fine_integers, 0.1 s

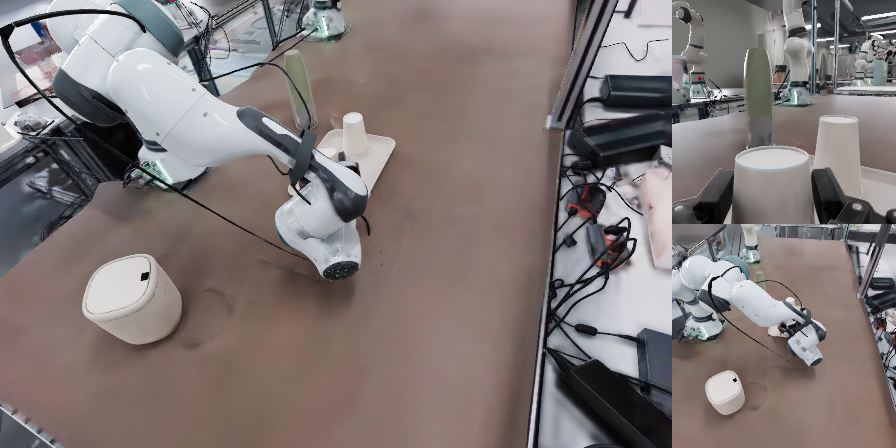R 454 83 89, -50 86 -5, 86 50 0, 57. Camera 841 -537 651, -36 56 -75, 90 41 -12
45409,8345,8891,-8374,-14571,-7987,5719

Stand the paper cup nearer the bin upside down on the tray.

45092,8544,8171,-8452,-14550,-7981,5669
